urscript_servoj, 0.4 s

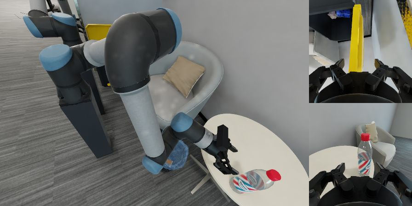R joints -238 -28 95 -225 -78 -4, 573 -826 761, 65 -66 -37, -71 -70 -1, 85. L joints -86 -21 66 -116 -153 -63, 42 986 661, 90 -9 -43, 15 98 10, 85. Camera 161 -823 1242, 33 59 -74, 92 -38 11
servoj([-4.1574, -0.4855, 1.6527, -3.9192, -1.3591, -0.0720]) # right
rq_move(0) # right
servoj([-1.5079, -0.3722, 1.1563, -2.0287, -2.6720, -1.0933]) # left
rq_move(0) # left

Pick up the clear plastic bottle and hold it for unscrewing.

servoj([-4.1731, -0.4417, 1.6390, -3.9846, -1.3548, -0.0800]) # right
